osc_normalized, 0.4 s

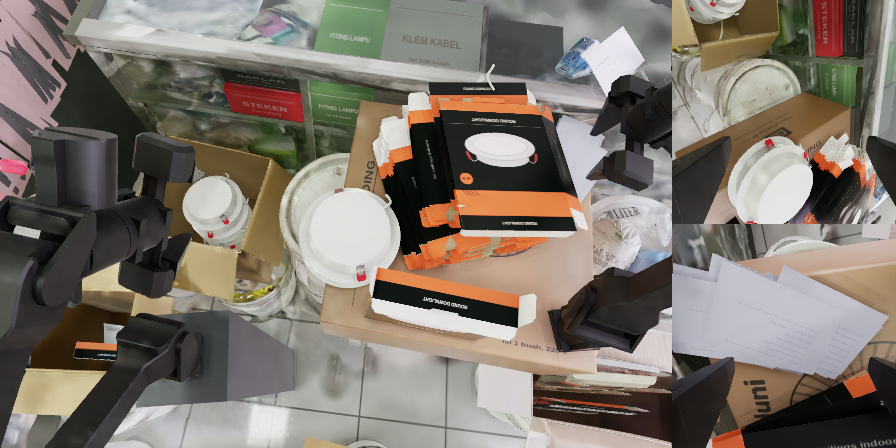R 278 -389 73, 5 19 -98, -93 36 2, 86. L 174 241 194, 55 -26 -79, 72 -33 61, 86. Camera -53 57 684, 36 -1 -93, -7 -100 -2

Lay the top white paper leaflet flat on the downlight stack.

[-0.101, 0.050, -0.138, 0.090, -0.022, -0.123, -1.00, 0.000, 0.000, 0.000, 0.000, 0.000, 0.000, -1.00]
